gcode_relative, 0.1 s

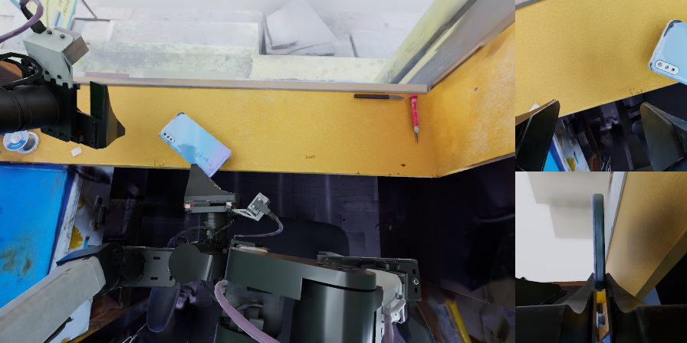R 201 111 68, 100 6 -4, -4 -10 -99, 9. L 273 287 140, 53 -18 -83, -32 -95 1, 86. Camera 92 -24 557, 22 3 -97, 4 -100 -2

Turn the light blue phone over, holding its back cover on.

T1 G91 G1 X-0.1 Y-7.9 Z12.2 A-4.4 B-0.4 C0.6 S0.0
T2 G91 G1 X0.0 Y0.0 Z0.0 A0.0 B0.0 C0.0 S87.0
